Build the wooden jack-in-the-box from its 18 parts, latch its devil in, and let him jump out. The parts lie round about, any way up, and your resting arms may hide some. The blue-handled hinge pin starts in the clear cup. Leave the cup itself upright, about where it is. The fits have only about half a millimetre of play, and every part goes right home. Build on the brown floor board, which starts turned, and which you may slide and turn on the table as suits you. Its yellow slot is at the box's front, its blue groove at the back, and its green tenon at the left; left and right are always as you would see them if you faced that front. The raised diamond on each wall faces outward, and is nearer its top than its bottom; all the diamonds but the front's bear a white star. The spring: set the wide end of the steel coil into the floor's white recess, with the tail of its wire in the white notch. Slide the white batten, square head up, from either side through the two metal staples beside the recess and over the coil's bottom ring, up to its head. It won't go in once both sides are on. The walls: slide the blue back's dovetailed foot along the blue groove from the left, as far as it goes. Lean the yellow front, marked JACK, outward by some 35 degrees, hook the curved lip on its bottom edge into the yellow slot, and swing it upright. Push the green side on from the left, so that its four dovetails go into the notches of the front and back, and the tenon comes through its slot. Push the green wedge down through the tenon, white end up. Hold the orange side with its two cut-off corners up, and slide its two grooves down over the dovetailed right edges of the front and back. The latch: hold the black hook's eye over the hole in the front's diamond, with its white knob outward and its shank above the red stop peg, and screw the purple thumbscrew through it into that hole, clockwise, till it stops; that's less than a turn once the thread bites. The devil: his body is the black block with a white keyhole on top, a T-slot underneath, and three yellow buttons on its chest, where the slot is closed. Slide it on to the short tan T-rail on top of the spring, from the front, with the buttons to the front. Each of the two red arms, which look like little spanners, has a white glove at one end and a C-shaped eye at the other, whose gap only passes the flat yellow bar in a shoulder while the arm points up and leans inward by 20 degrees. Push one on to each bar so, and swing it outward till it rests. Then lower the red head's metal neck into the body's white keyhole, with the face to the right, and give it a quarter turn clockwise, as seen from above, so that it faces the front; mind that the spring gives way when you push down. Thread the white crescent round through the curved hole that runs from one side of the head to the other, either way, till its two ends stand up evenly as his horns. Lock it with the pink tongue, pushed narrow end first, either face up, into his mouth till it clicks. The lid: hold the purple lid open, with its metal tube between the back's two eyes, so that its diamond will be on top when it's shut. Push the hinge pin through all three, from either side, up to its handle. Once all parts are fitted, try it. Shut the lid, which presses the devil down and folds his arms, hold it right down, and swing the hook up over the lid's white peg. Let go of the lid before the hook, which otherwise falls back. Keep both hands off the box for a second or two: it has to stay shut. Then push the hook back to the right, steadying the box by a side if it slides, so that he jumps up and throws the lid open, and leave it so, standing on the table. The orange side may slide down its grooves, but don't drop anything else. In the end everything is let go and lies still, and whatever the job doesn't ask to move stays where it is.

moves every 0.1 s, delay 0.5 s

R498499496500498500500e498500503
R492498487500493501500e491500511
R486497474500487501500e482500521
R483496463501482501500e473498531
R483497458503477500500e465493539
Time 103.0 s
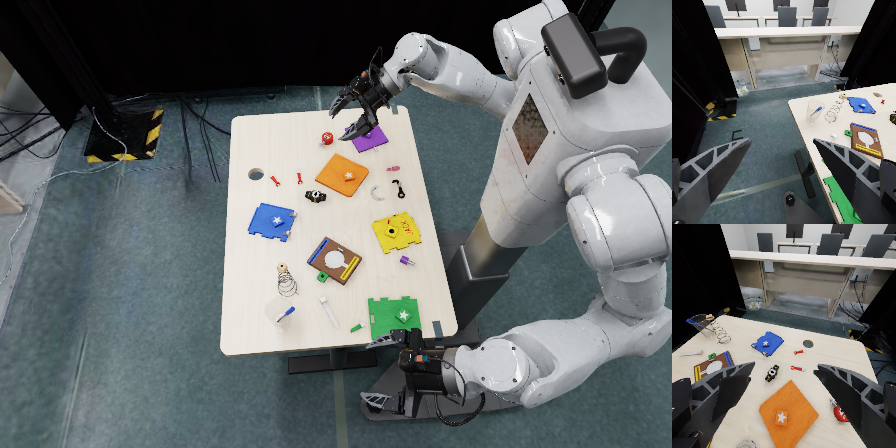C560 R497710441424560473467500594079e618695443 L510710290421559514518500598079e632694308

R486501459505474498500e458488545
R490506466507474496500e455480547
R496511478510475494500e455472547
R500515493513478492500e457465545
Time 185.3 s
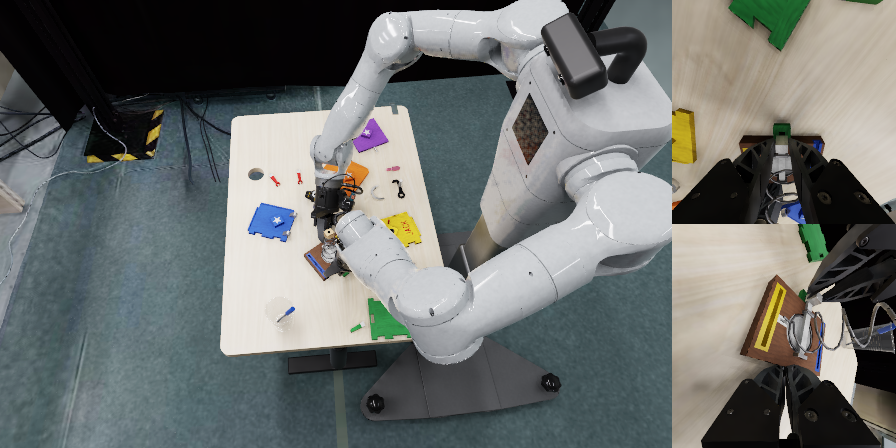C560 R486767387489572431457434438000e532656458 L502763366488598518420501440015e534650297

R503500497
R503500497
R503500496
R503500496
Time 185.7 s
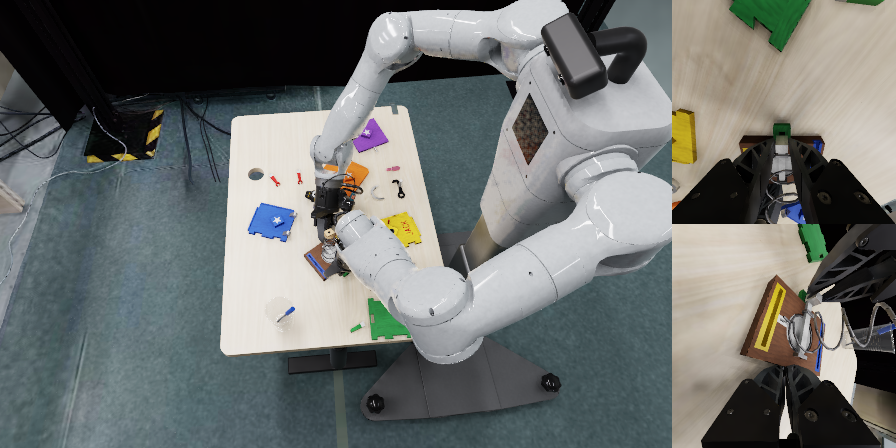C560 R486767387489572431457434438000e532656458 L502763366488598518420501440015e534650297

R503500497
R503500497 L500499500499500499490
R503500496 L500499499498500498490
R502500497 L499499501
R502500497 L498500503
R502500497 L497500504
R502500497 L496499505
R502500497 L495499507e496495508
R502500497 L500500500500500500490
R503500497 L500500500
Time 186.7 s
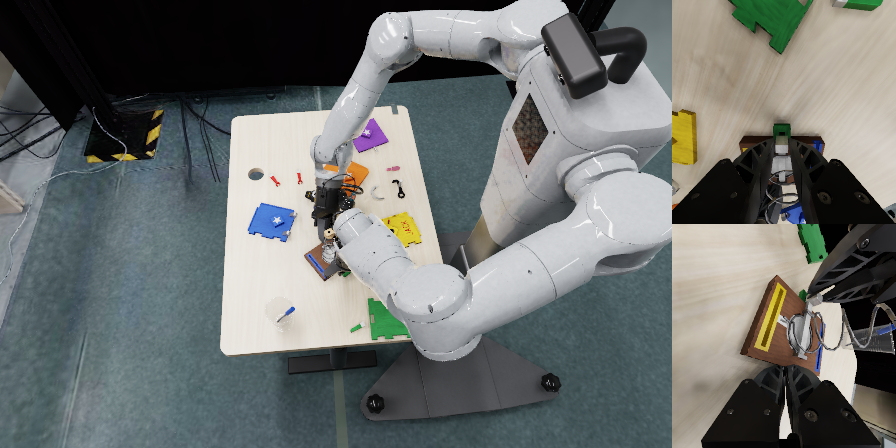C560 R487767386490571431457434439000e532656458 L502762366490598516420501440015e533649298

R503499497
R502500497
R502500497
R502500497 L498500503
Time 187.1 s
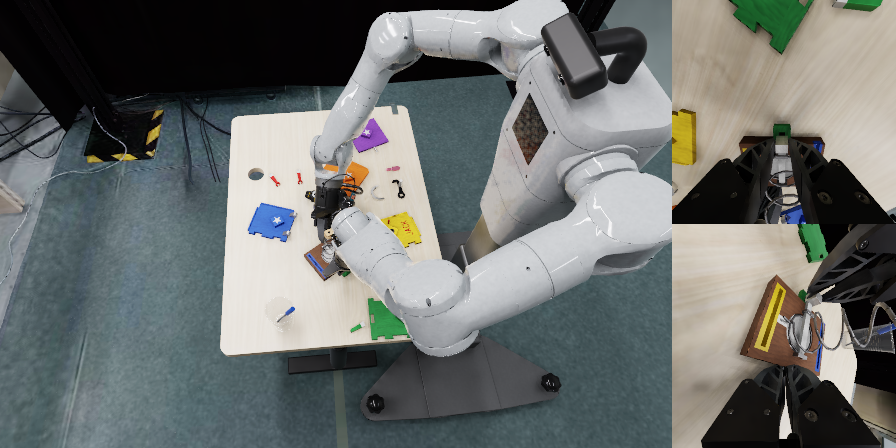C560 R486767387489571431457434438000e532656458 L502763366491598515420501439015e532649299

R502500497 L497500504
R502499497 L496499505
R502499497 L500500500500500500490
R502500497
R502500497
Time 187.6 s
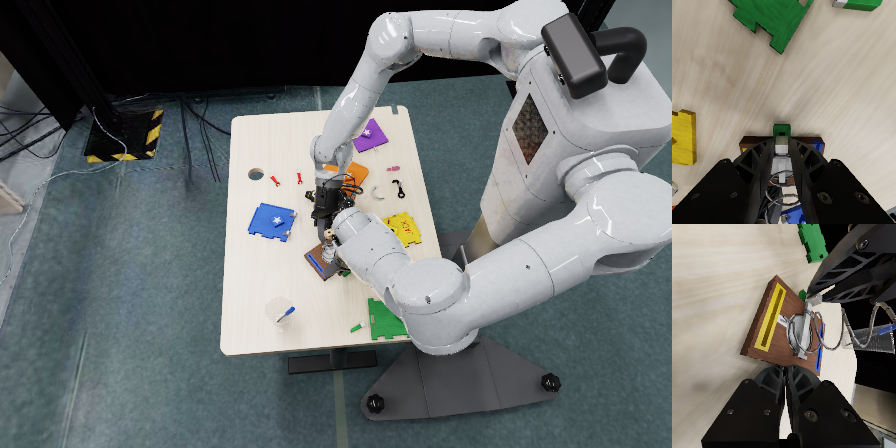C560 R487767387490571431457434438000e532656458 L502763366491598515420501440015e532648300

R502500497
R502500497
R502500497
R502500497
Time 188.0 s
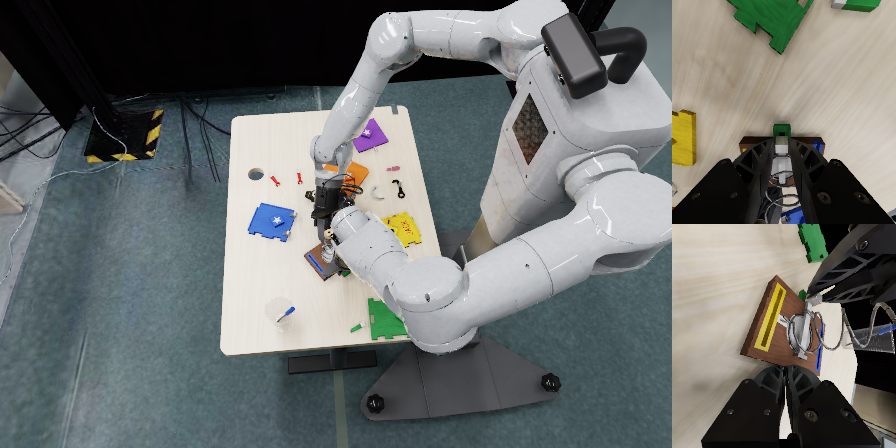C560 R487767387490571431457434438000e532656458 L502763366491599514420501440015e532648300

R502500497
R502500497
R502500497
R502500497 L500499500499500500490
R502500497 L501499499
R502500497 L501498499499500499490
R502500498 L501498499499500499490
L499498501e496493507
L498499503e495493509
L497499503
L496499504
L495498506
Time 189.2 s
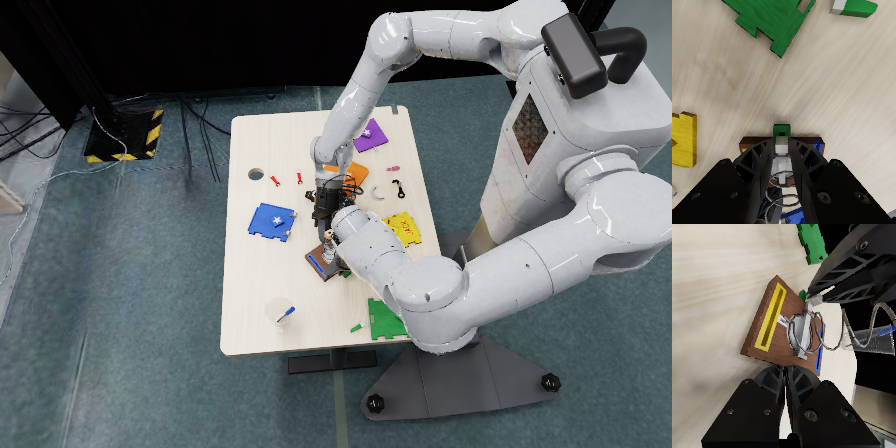C560 R487767386490571431457434439000e532657458 L502763366492599513420501440015e532648300

L495498507
L494498508
L493498509
L500500500500500500490
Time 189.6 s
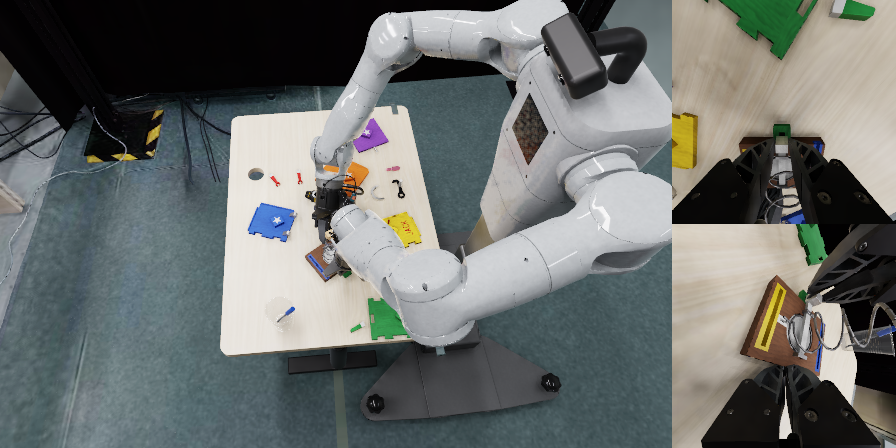C560 R487767386490571430457434439000e532657458 L503763365493599512420501440015e531646302

R502499498 L500500500
R502499498
R502500498
R502500498
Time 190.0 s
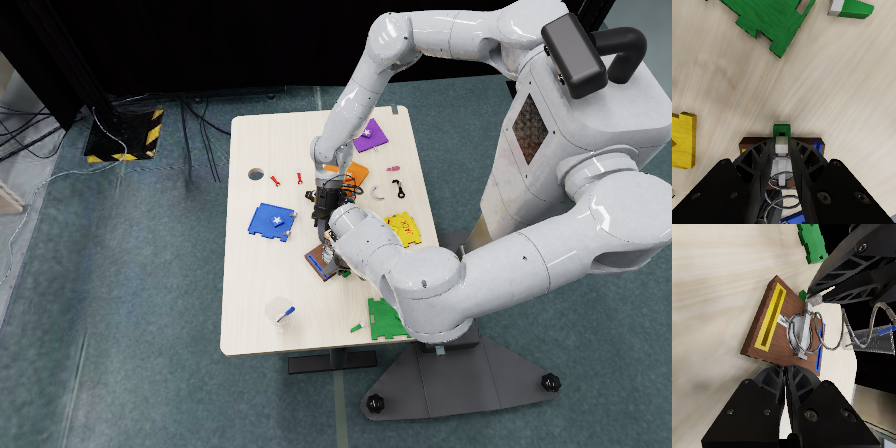C560 R487767386490571431457434439000e532657458 L502763366493599511420501440015e531646303

R502500498 L498500503
R502500498 L497499504
R502499498 L496499505
R502499498 L495499507502500501490
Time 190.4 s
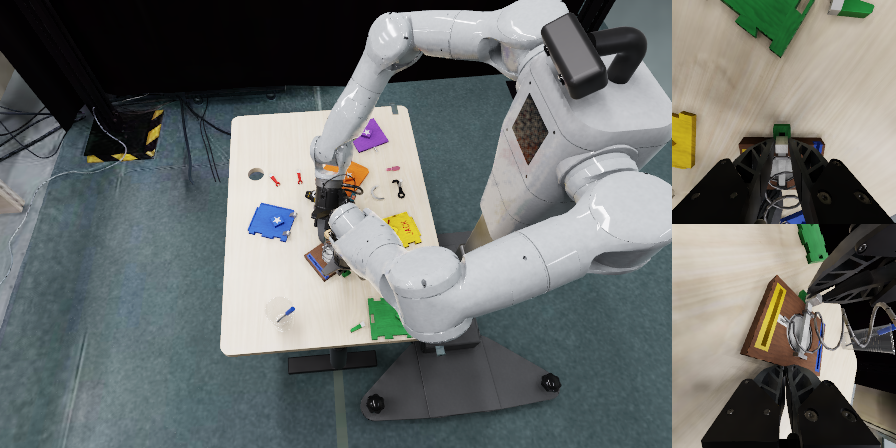C560 R487767386490571431457434439000e532657458 L502763366493599511420501440015e531646303

R502500498 L500500500500500500490
R502500498 L500500500
R502500498
R502500498
R502500498
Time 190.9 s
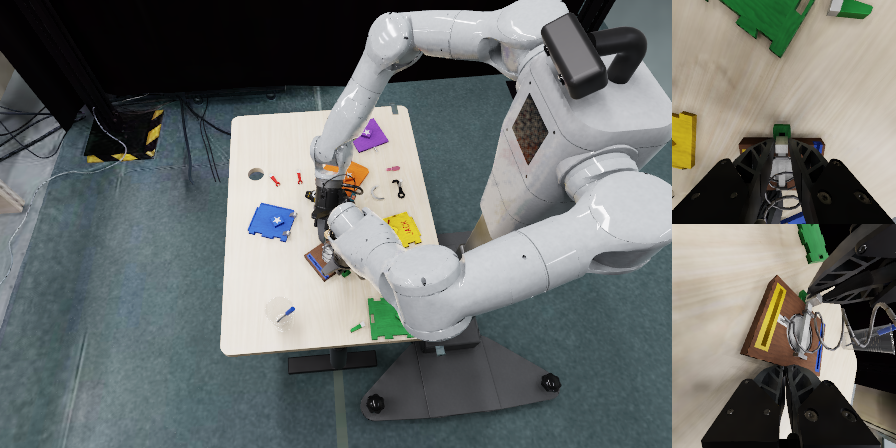C560 R487767386490571431457434438000e532657458 L502763366494599510420501440015e530646304

R502500498
R502500498
R502500498
R502500498
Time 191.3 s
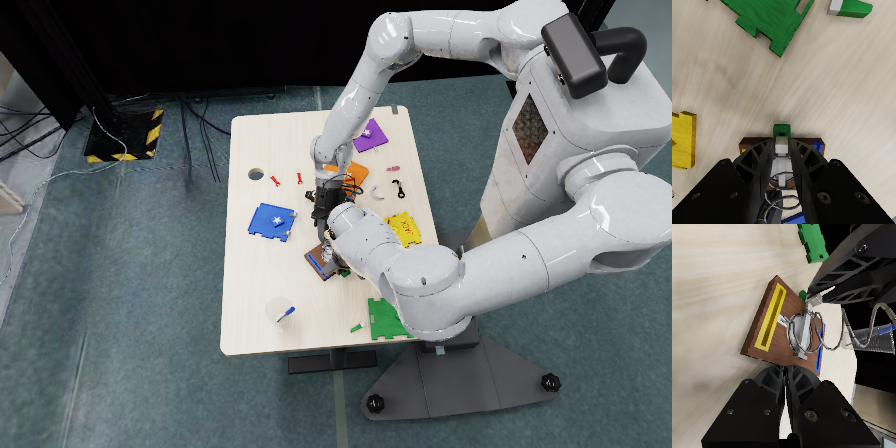C560 R487767386490571431457434439000e532656458 L502763366494599510420501440015e530646304

R502499498
R502499498 L501500499
R502500498 L502500498
R502500498 L503500497
L503499496500500499490
L502499497e498494502
Le498494504
R498500502
R498500502
R498500502
R498500502
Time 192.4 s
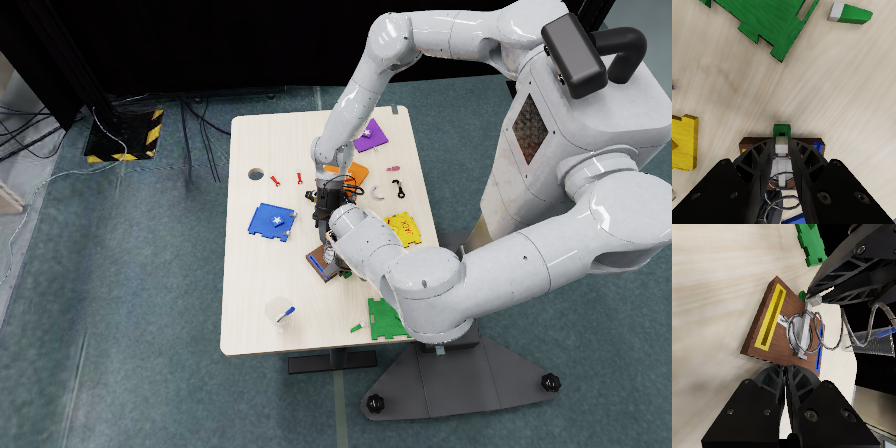C560 R488767385491571430457434439000e532657458 L503763365494599510420502440015e531645303

R498500502
R498500502
R498500502
R498500502
R498500501
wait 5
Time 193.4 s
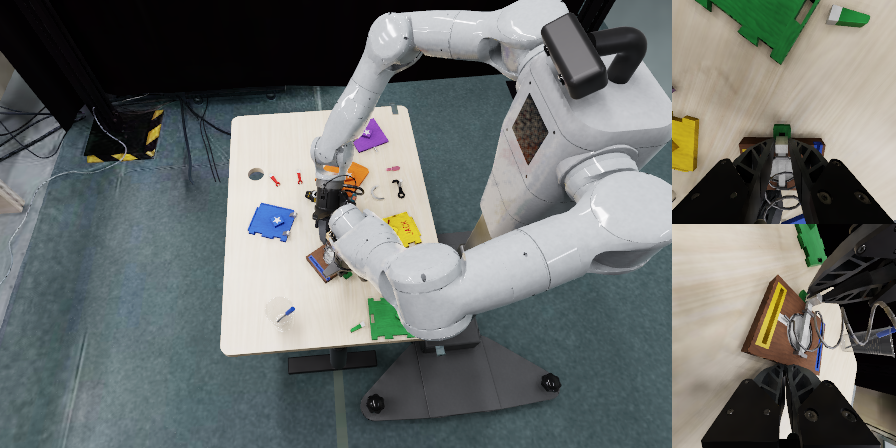C560 R488767385491571430457434439000e532657458 L503763364495599510420502440015e530644304

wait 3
L498500502
L497500503
L497500504499500499490
L498500504
L498500504
R502500499 L499501504e497495507
R502500499 L499501504e497495508
R502500498 L500500500
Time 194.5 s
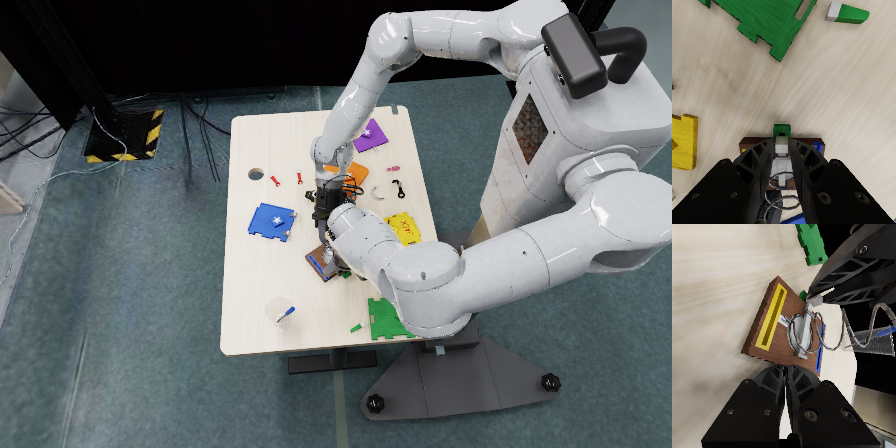C560 R487767386490571430457434439000e532657458 L502762365495599510420502440015e530644305

R503500498
R503500498
R502500499
R502500499
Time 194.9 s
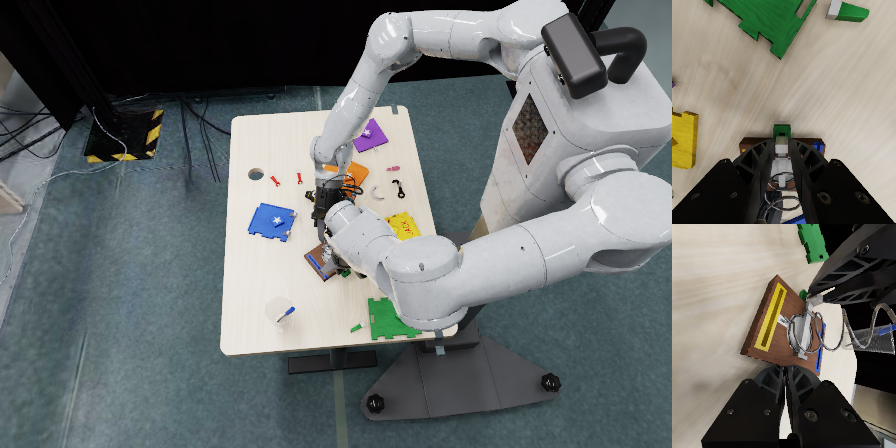C560 R487767386490571431457434438000e532657458 L502763366496600509420502440015e529643307

R502500499
R502500499
R502500499
R502500499
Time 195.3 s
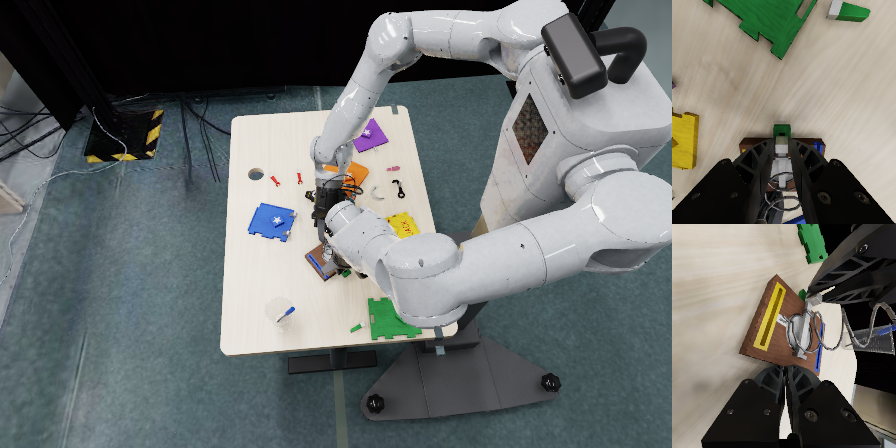C560 R487767386490571431457434439000e532656458 L502763366496600509420502440015e529643307

R502500499
R501497501
R501495503 L499501500
R504489507500500500518
R508485510500500500518
R512484509500503498514 L500502499
R512486509501506497500 L501502499e498497506
R508492505501511494500 L502502499e498496507
R502497504501516492500 L502501498
R501499501500517491500 L502501498
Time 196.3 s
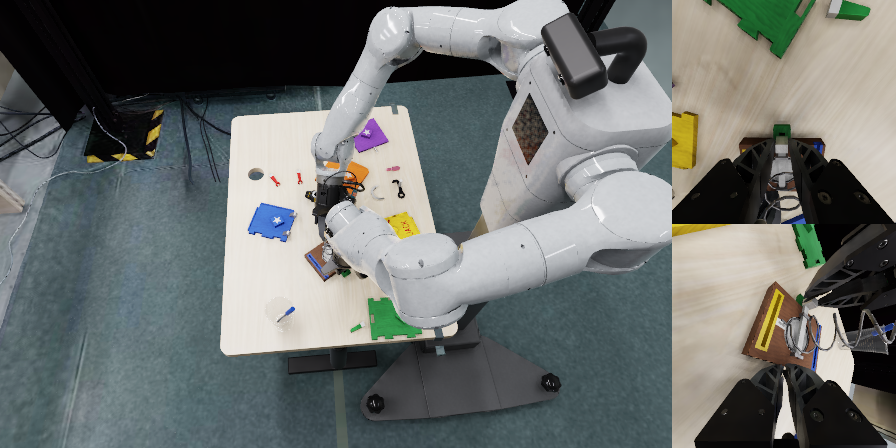C560 R488764387490571430457434439010e533654461 L502763366496599509420502440015e529643307

R502500501499516491500 L502501498
R502501501499516492500 L502501498
R502501502500517492500 L502501498
R503501501499517491500 L502501498
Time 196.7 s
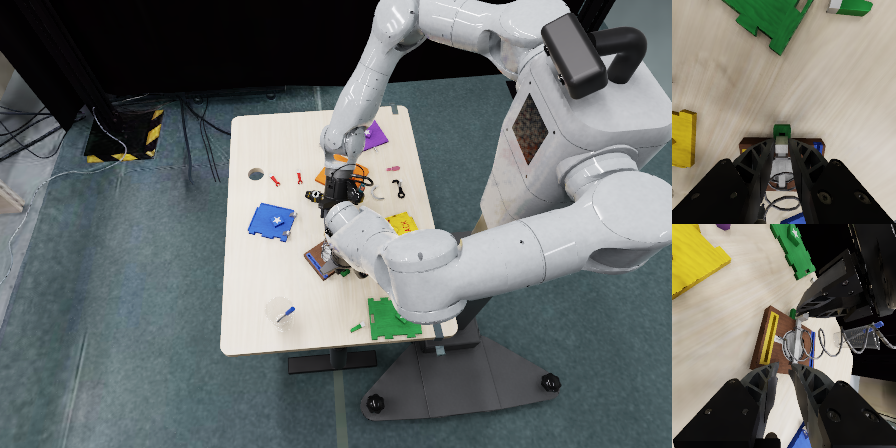C560 R493760389487572431445437445018e536650467 L501763366495599510420502440015e528642308

R503501501498516491500 L502501498
R503501502498517492500 L502501499
R503501502499517492500 L502501499
R504501501498517491500 L502501499
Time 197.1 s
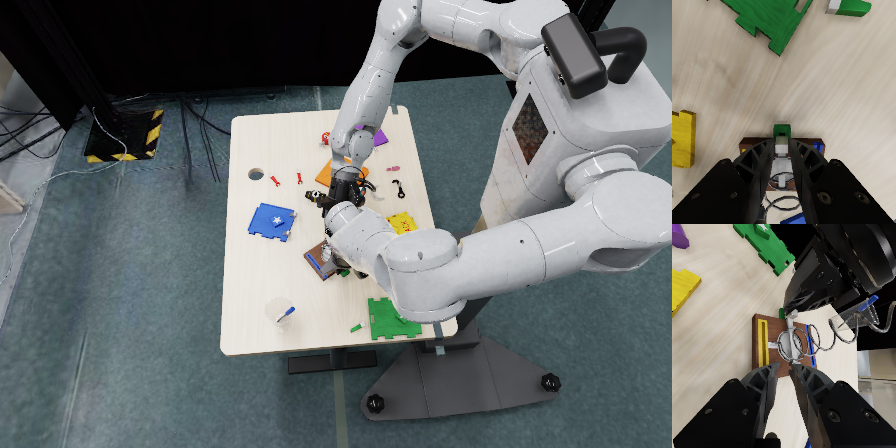C560 R494759388481572434426445461018e538650469 L501763366495599510420502440015e528641309

R503500500497517492500 L502501499
R503501501497516493500 L502501499
R503502501497516492500 L502501499e499497505
R503502502496517492500 L502501499e499497505
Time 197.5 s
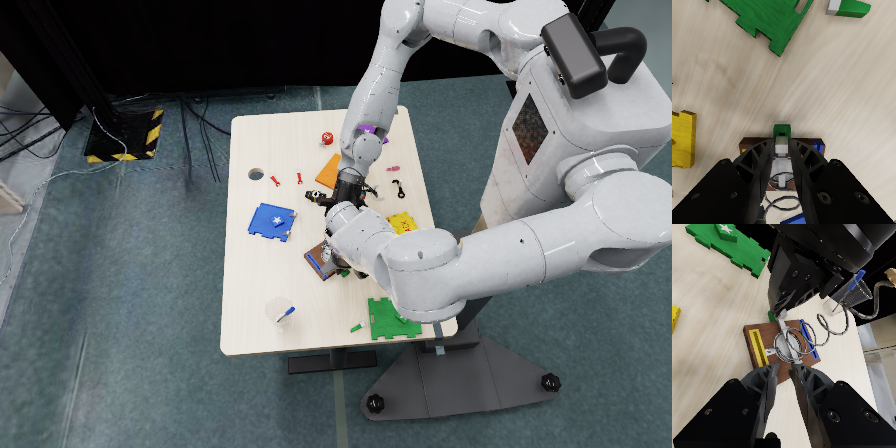C560 R496759387474573437413454483018e540651471 L502763366495599510420502440015e528641309

R503501502496517493500
R505502502496516492500
R504501501495516492500
R503502502495517493500
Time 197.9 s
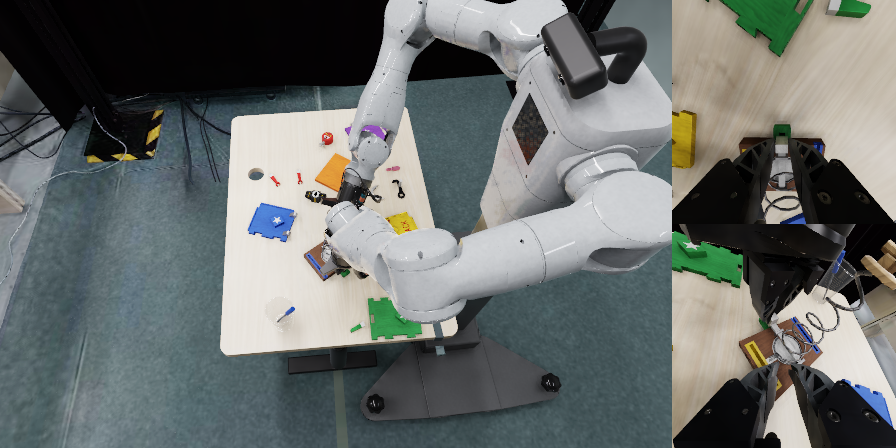C560 R497759386468573440407464507018e543653473 L502763366495599510420502440015e528641309

R504502502495517493500
R506502501495516493500
R505502501494516493500
R505502500493516493500
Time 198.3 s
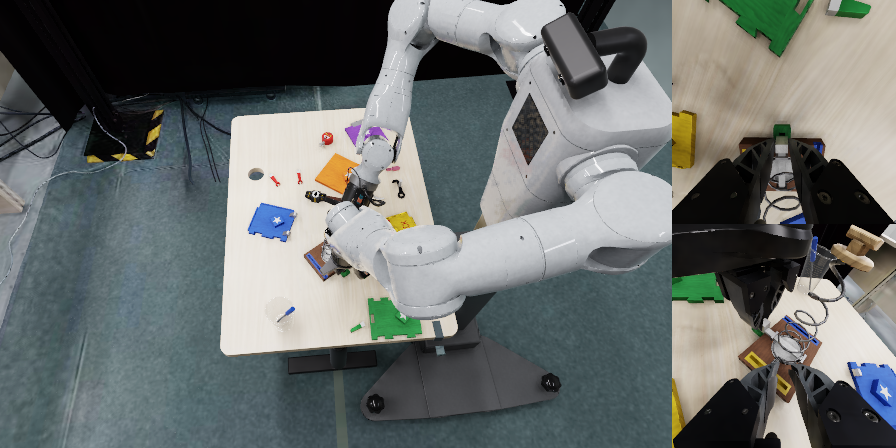C560 R498758385462572443408476531018e545656474 L502763366495599509420502440015e528640310

R504502501494516494500
R503504499496510496500
R502505496498504498500
R499505497499503499500
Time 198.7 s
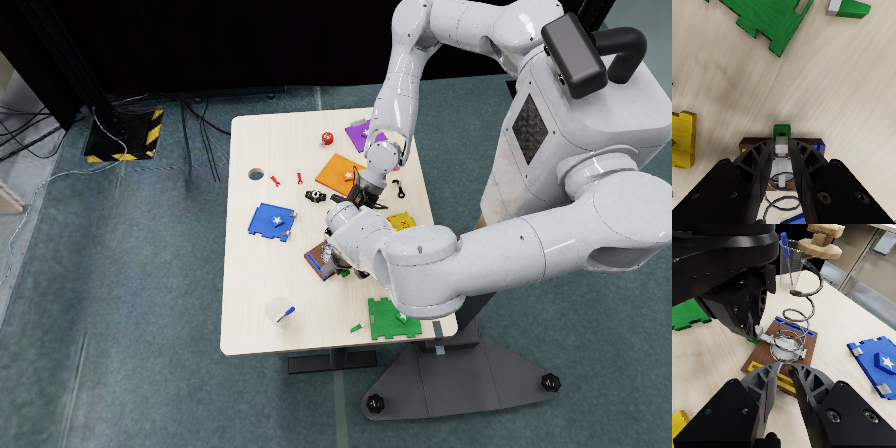C560 R500758384455571447417488554018e548659475 L502763366495599509420502440015e528640310

R498504498
R498504499
R498504499
R498504498
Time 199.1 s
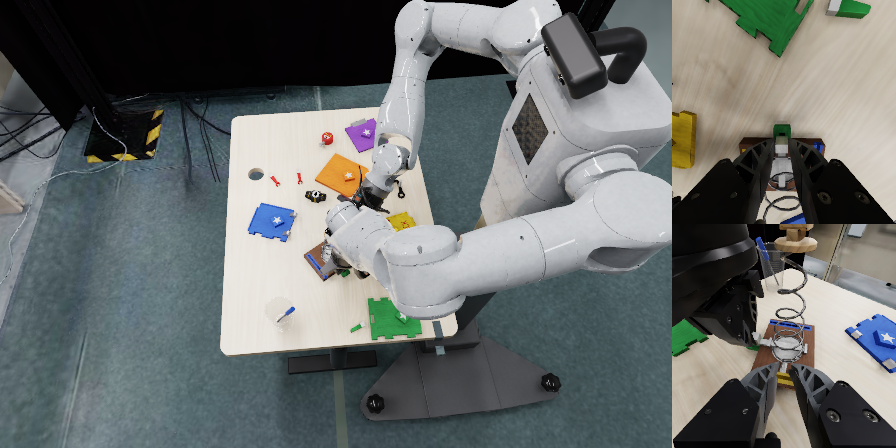C560 R501759383450570449427499569018e550662474 L502763366495599509420502440015e528640310

R498504499
R499503501
R499502502
R499502502
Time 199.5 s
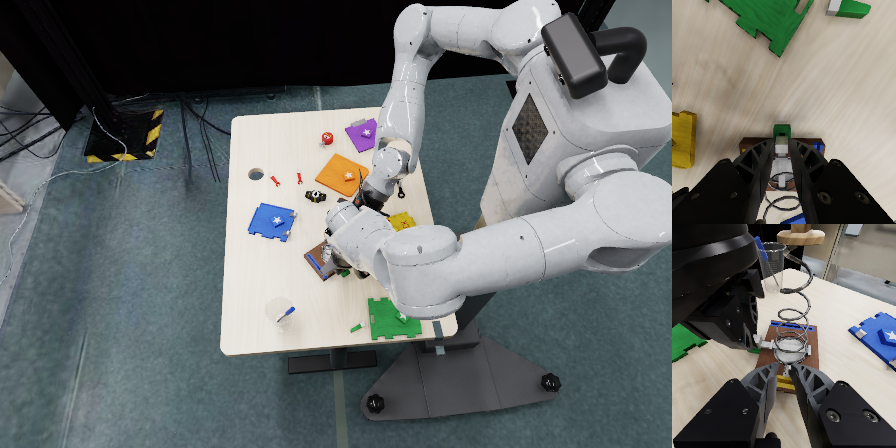C560 R501759382450570449429500570018e549663473 L502763366495599509420502440015e528640310

R499502502
R499502502
R499502503
R499502503
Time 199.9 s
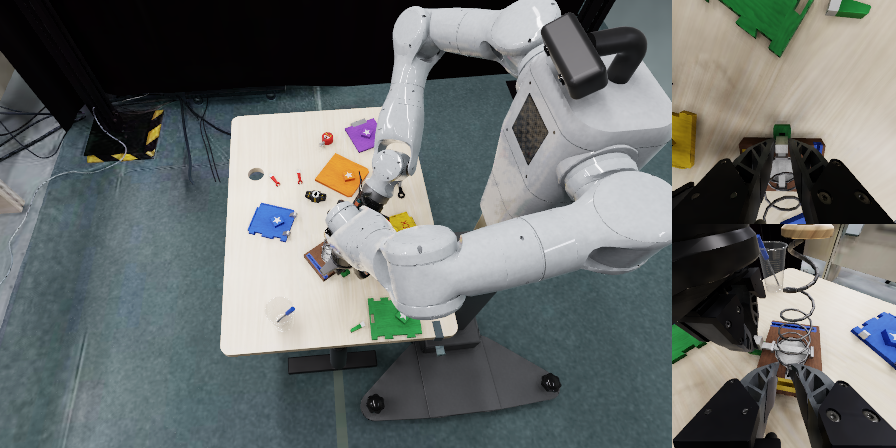C560 R501760381450570449429500570018e549664472 L502763366495599509420502440015e528640310

R500501502
R500501502
R499501502
R499501502
R500501502
R500501502
R499501502
R499501502
R499501502
R499501502
R499501502
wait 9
R500502501
R499504502500500499500
R499505501
R499505500
R500503498
R501503498
R502502498500500500493
R502501498500500500493
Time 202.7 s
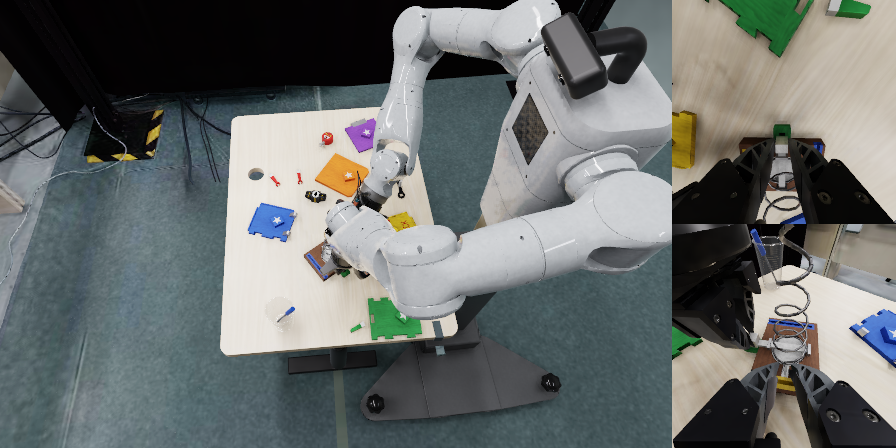C560 R500762382450571450429500570018e549664472 L502763366495599509420502440015e528640310

R502500498
hold
hold
hold
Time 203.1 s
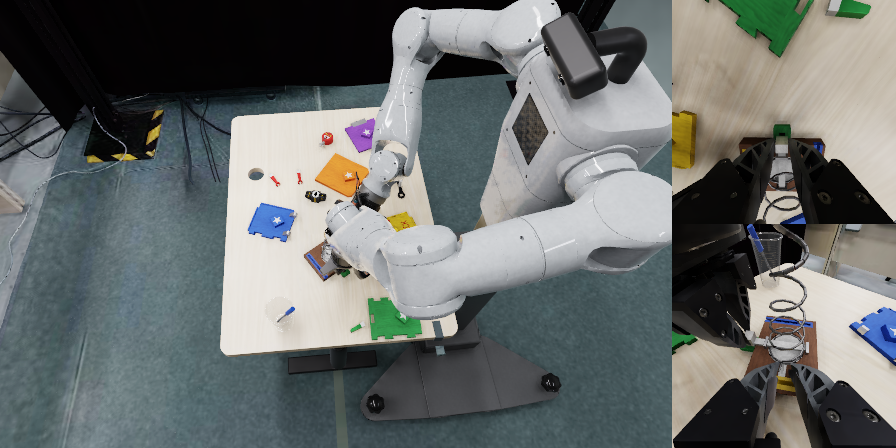C560 R499763382450571450429500571017e548665472 L502763366495599509420502440015e528640310

hold
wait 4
R500500499500500500495
R500500499500500500495
hold
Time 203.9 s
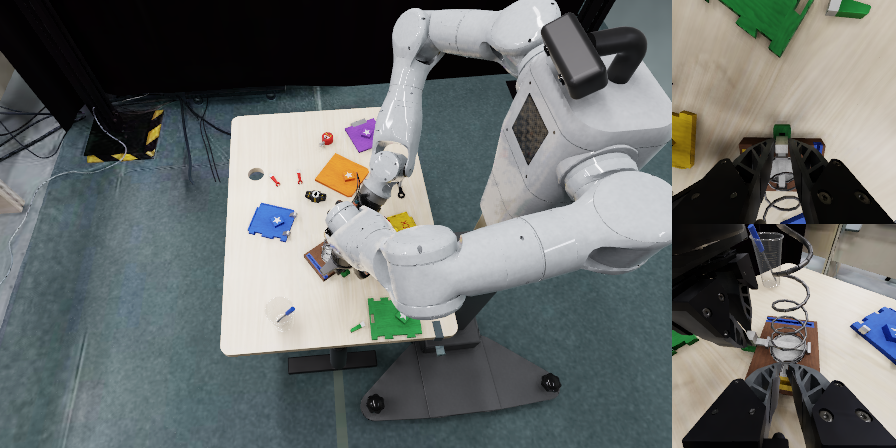C560 R500763382450571450429500571012e548665471 L502763366495599509420502440015e528640310

R499501502
R499501502
hold
R499501502500500500496
R499501502
R498501503
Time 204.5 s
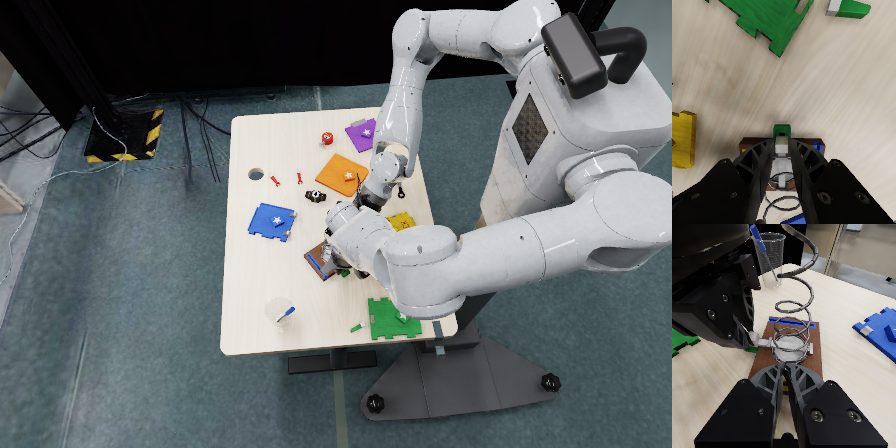C560 R500763381450571450429500571005e548665471 L502763366495599509420502440015e528640310

R499501503
R499501502
R500501502
hold
R499501501
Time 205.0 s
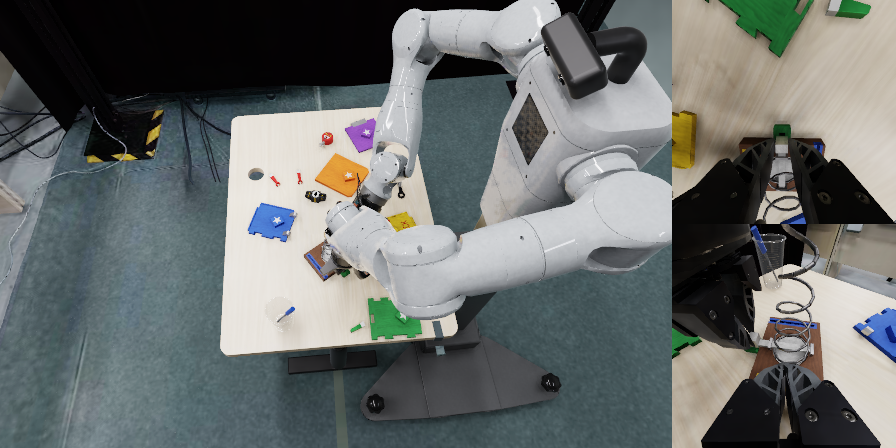C560 R500763381450570449429500570000e548665471 L502763366495599509420502440015e528640310

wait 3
R500501500500500499514
R500501500500500499510
R501501500500500500507
R503501499
R503501499
R503501499
R504498499
R504496500
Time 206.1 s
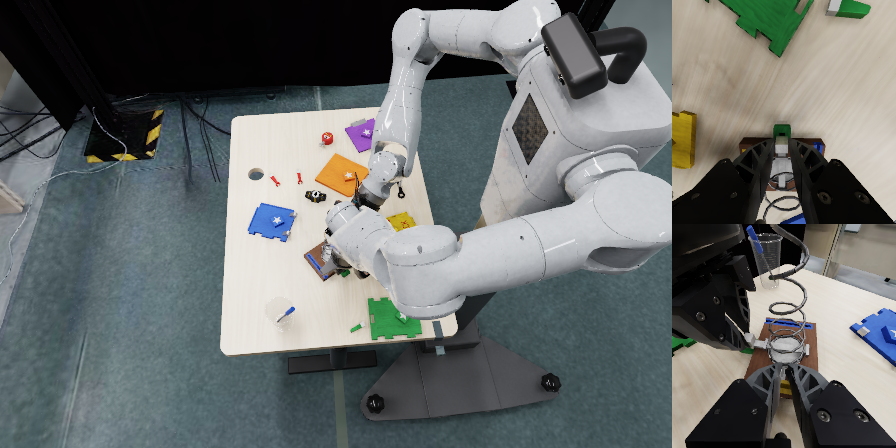C560 R499763382450571450429500571010e548665471 L502763366495599509420502440015e528640310

R502496500
R499497499
R499498499
R499498499
R499498499
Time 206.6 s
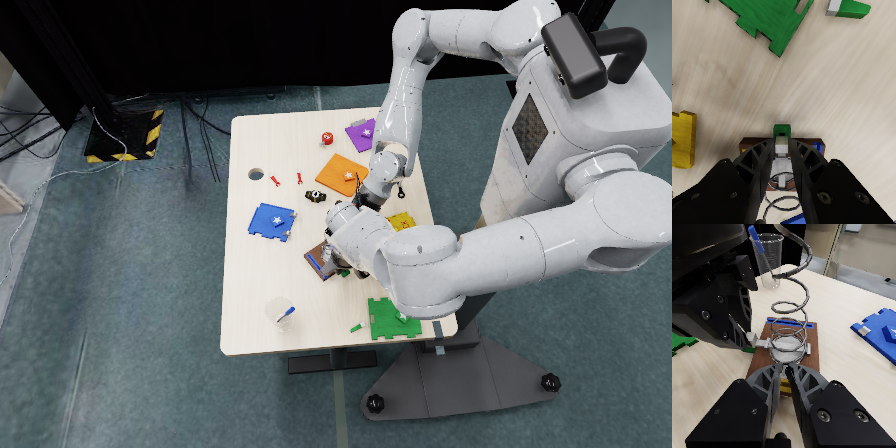C560 R500762382450571450429500571010e548665471 L502763366495599509420502440015e528640310

R498498499
R498498499
R499499499
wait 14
R498500499500500500505
R497501497501500500505
R498502498
R500502499
R500502501
R501502501
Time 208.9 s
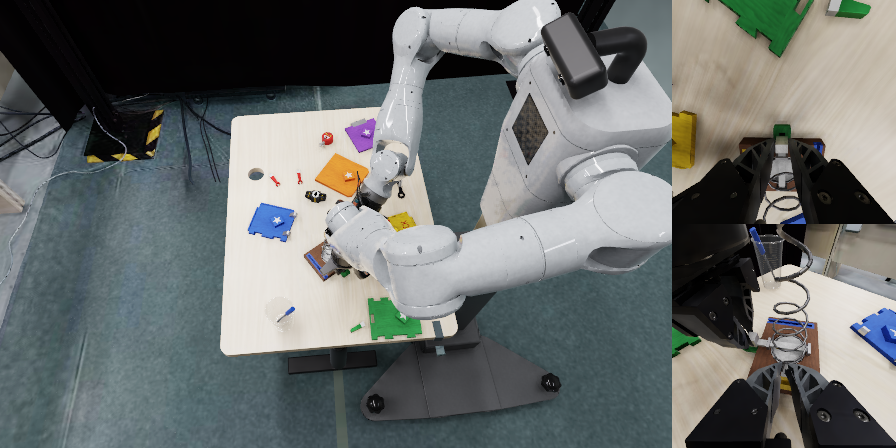C560 R500762382450571450429500571011e549664472 L502763366495599509420502440015e528640310

R501503501
R501503500
R501503500
R502503500
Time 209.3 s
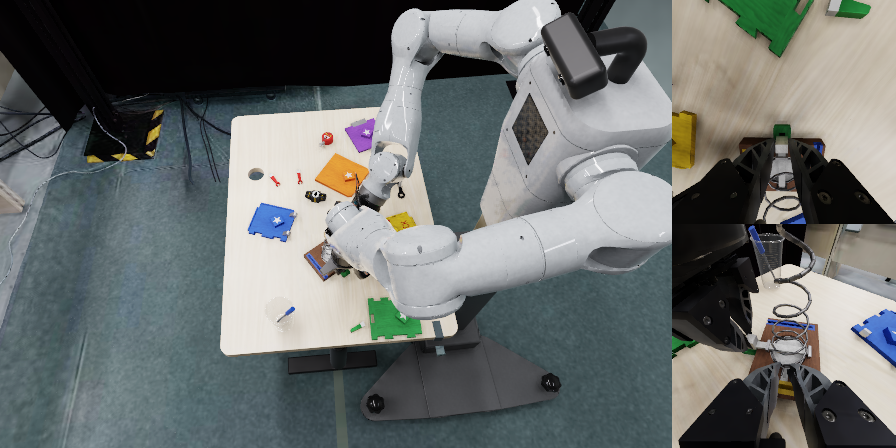C560 R499762381450571450429500571014e548665471 L502763366495599509420502440015e528640310

R502502501
R502502500
hold
hold
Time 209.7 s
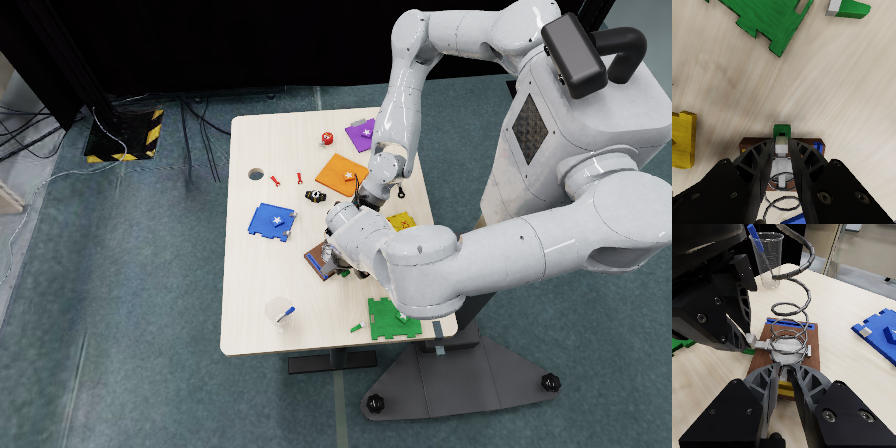C560 R499763381450571450429500571014e548665471 L502763366495599509420502440015e528640310

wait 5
R500500500
hold
hold
R500499500
R501498501
hold
R499499501
R498499501
R498499501
R498499501
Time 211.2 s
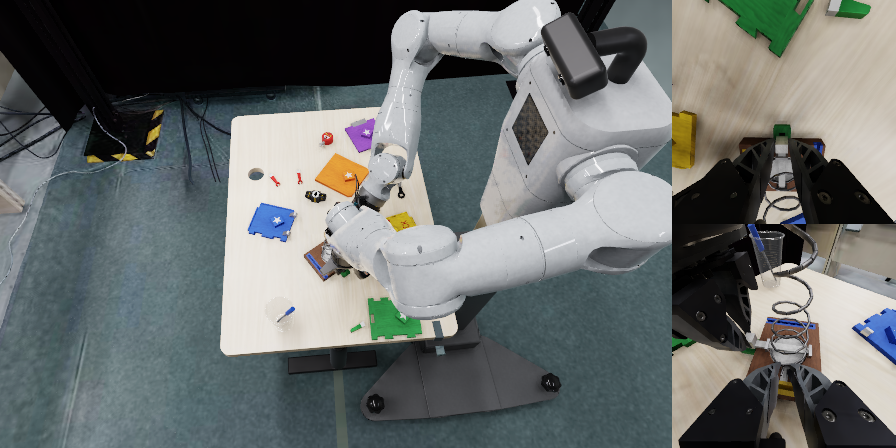C560 R499763381450571450429499570014e548665470 L502763366495599509420502440015e528640310

R498499501
R498499501
R498499501
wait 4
R500500500499500500486
R500500501499500500486
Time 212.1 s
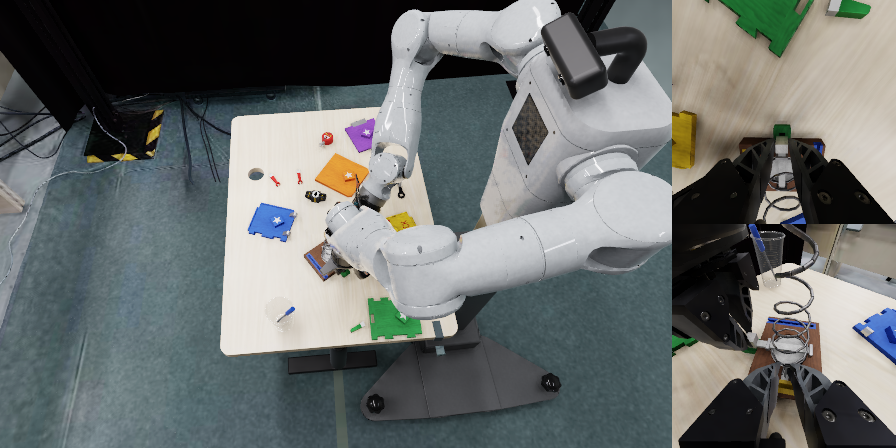C560 R499763381450571450429500571014e548665471 L502763366495599509420502440015e528640310

R499500502500501501495
R498500503
R498500502
R498500502
R497500502
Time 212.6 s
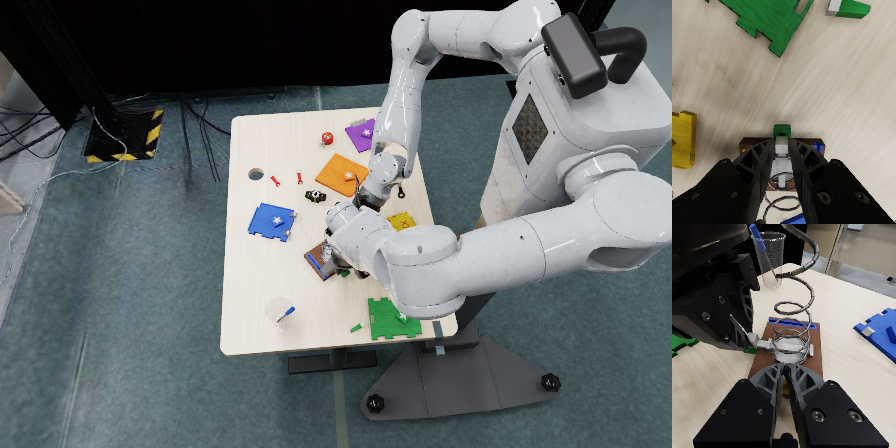C560 R500763381451571450429500570004e548665471 L502763366495599509420502440015e528640310

R497500502
R498500502
R498500502
R497500502
